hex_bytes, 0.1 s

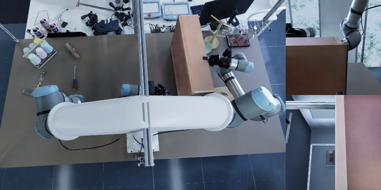R 424 1192 650, -97 0 23, 0 100 0, 16. L 174 1240 411, 97 24 0, 0 0 -100, 0. Camera 1633, 0 95 31, 100 0 0

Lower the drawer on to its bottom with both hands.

7EA7EC8457DC8017F5FFA800800800800800800FFD
